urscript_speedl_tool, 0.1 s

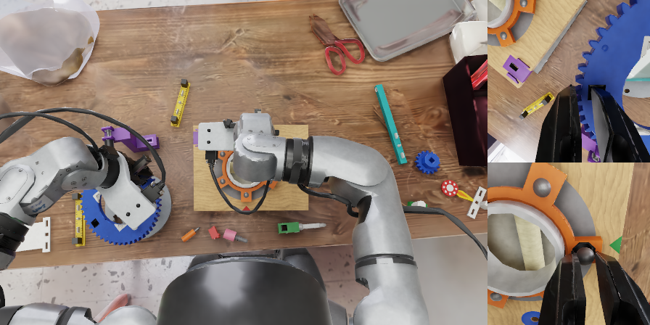R 7 646 208, -5 97 26, 1 -26 97, 13. L -170 579 120, 29 95 11, -76 29 -58, 12. Camera 737, 0 97 24, 100 0 0

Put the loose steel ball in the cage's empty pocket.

speedl(in_tool([0.000, 0.000, 0.000, 0.00, 0.00, 0.00]), a=5) # right
rq_move(255) # right
speedl(in_tool([0.000, 0.000, 0.000, 0.00, 0.00, 0.00]), a=5) # left
rq_move(255) # left
